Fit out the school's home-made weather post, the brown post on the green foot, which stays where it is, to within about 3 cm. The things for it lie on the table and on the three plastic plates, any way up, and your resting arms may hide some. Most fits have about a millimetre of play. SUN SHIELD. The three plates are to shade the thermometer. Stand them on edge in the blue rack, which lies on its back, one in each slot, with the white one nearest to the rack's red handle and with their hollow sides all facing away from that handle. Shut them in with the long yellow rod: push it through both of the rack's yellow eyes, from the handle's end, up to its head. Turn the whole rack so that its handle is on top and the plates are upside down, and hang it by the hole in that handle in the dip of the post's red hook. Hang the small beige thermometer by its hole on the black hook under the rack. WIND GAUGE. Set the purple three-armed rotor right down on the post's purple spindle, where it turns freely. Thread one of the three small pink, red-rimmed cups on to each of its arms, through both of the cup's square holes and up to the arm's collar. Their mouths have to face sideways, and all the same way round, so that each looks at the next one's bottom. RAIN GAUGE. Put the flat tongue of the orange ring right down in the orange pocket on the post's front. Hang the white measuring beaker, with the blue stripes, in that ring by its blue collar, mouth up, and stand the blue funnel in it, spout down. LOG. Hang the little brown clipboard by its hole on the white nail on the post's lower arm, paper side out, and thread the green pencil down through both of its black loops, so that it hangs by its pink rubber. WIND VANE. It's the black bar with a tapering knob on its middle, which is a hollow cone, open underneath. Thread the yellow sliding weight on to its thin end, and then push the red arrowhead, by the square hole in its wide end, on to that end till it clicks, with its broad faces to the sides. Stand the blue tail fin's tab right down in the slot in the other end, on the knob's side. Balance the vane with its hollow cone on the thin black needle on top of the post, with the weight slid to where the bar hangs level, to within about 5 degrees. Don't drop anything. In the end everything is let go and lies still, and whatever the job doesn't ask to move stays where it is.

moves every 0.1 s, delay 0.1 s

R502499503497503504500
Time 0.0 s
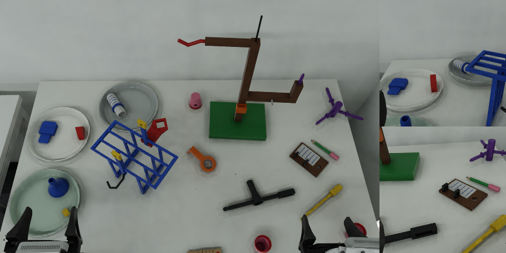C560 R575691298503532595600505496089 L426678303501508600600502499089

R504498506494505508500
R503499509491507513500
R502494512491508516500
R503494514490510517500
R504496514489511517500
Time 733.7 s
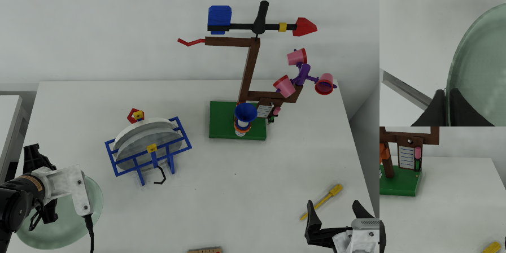C560 R574675302502534594600498499088 L433661317497583556517555418002

L530459533520515514499
L534460535523514513499
L536462537524513511499
L532468535522510508499
L532476535521510508499
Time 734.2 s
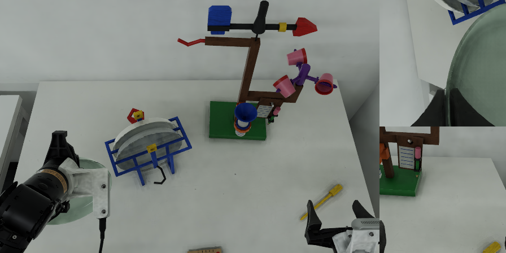C560 R574675302502534594600498499088 L444652321496574568491567426002

L531482534521510509499
L527485532519509508499
L526487529517508507499
L525487527516508506499
L524487525516508505499
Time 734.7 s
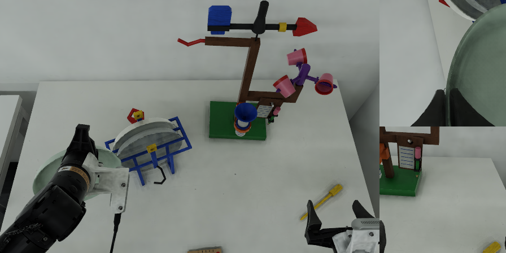C560 R574675302502534594600498499088 L451651326494565576480573435002

L520486523514507503499
L520484521513507502499
L520482520512506501499
L521480520512506500499
L521478521512506500499
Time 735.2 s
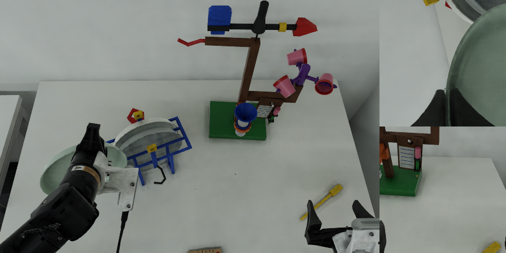C560 R574675302502534594600498499088 L454652328494563578477575438002

L520478520513506500499
L518479519512506500499
L515480518512506501499
L514480517512506501499
L514481517512506501499
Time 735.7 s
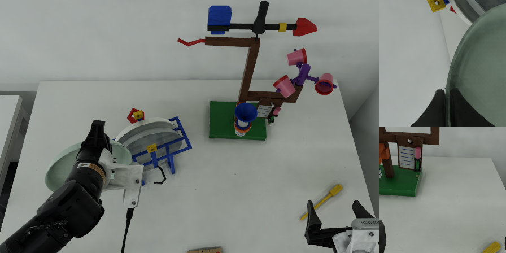C560 R574675302502534594600498499088 L456651329494562578478576438002

L514481517512506501499
L513481517511506501499
L512483515510505500499
L510486511508504500499
L506490507506503500499
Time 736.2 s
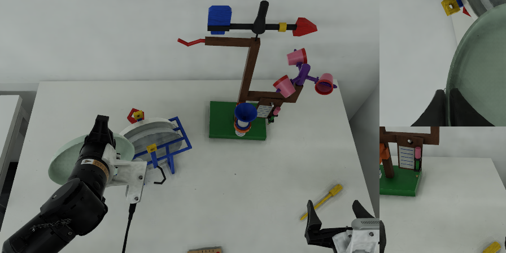C560 R574675302502534594600498499088 L458648332496557582476579444002

L504494503504502500499
L502497501
hold
hold
hold
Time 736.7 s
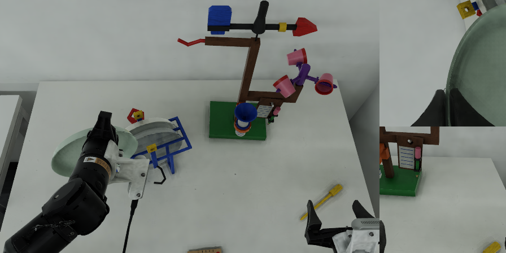C560 R574675302502534594600498499088 L460646334498553585475581448002

L506503507501500498499
L512505514502500497499
L521506516
L526506513500500499499
L527502512
L528499511
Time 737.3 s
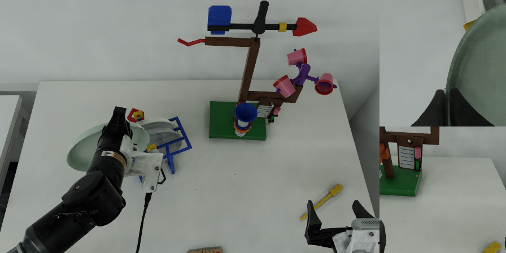C560 R574675302502534594600498499088 L468649338500553585476582449002

L525498511
L523498510
L513497506
L510497505
L508497504
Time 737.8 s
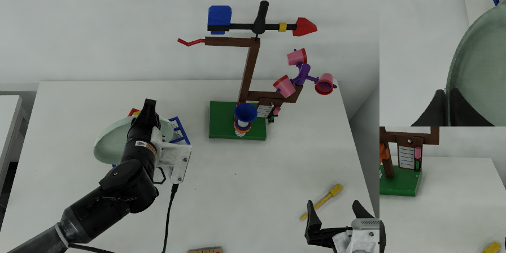C560 R574675302502534594600498499088 L480650342501553585475582449002

L508496504
L505496503
L502496502
L500496501
L500496500
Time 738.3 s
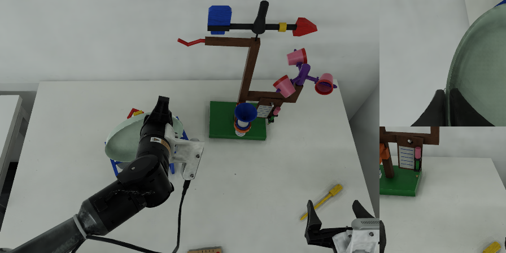C560 R574675302502534594600498499088 L485651345501553585475582449002

L500496500
L500495500
L498494499
L495493499
L493492498501497500499
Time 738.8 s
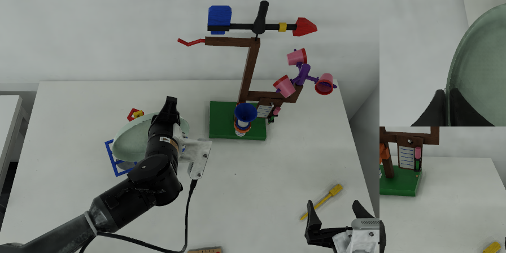C560 R574675302502534594600498499088 L489653345501553585475582449002

L491492498501497500499
L491492498
L491492498
L492492498
L494493498
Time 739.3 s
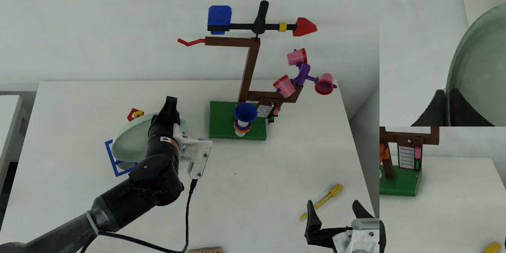C560 R574675302502534594600498499088 L488653345499553585475582448002

L496494499
L498496499
hold
hold
hold
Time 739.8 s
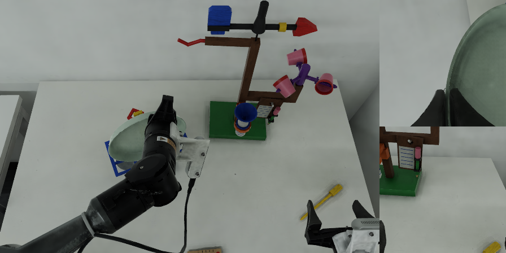C560 R574675302502534594600498499088 L487651345499553585476582449002

hold
L501503500500501500499
L503506499500502500499
L502506499
L503507499
L503506499
L503506499
L502507499500502500499
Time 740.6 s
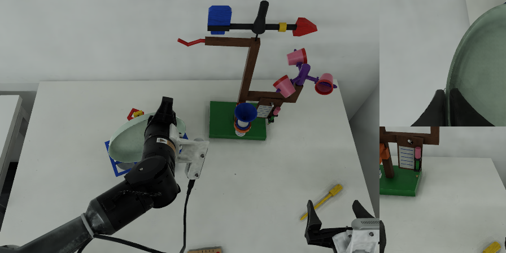C560 R574675302502534594600498499088 L486652345499552585476582449002

L503509499
L503511499
L503510500
L503510500
L503510500
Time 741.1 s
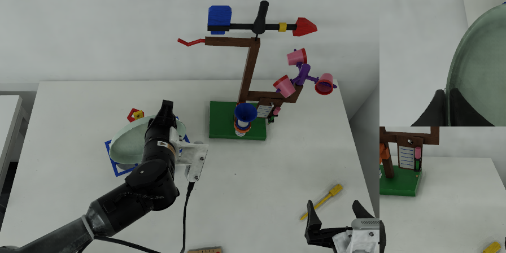C560 R574675302502534594600498499088 L486654344500552585476583449002

L503512500500502501499
L503513500
L503513500
L503513500499501501499
L503513500
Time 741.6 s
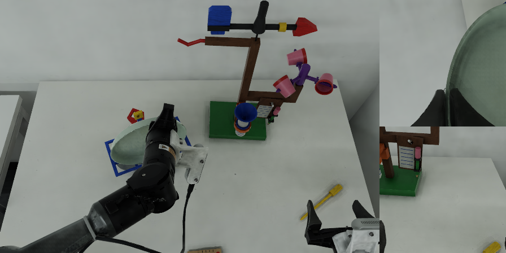C560 R574675302502534594600498499088 L487657345500552586475583450002

L503513500
L502515500
L502517500
L502516500
L502516500
